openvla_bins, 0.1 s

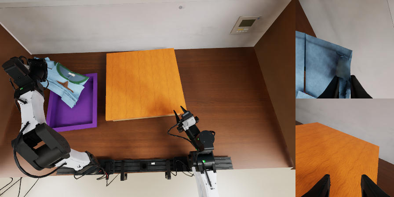R 145 55 759, -46 -79 41, 86 -52 -4, 35. L -498 -177 765, -17 -68 72, 34 -72 -60, 14. Camera 918, -1 -42 -91

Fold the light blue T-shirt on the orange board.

128 128 128 128 128 128 95 130 126 118 133 132 131 0
